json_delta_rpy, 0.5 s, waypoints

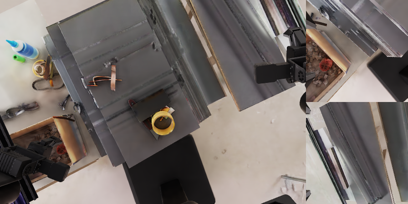R 419 -471 500, 35 -30 -89, 92 -9 39, 107. L 372 336 325, -8 -10 -99, -76 65 0, 70. Camera 399 -27 1133, 2 -4 -100, -34 -94 3

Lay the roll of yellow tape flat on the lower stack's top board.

{"right": {"position": {"x": 12.0, "y": 219.8, "z": -117.7}, "rotation": {"roll": -9.7, "pitch": 19.1, "yaw": 40.2}}, "left": {"position": {"x": 0.0, "y": 0.1, "z": 0.0}, "rotation": {"roll": 0.0, "pitch": 0.0, "yaw": 0.1}, "grip": 0.67}}
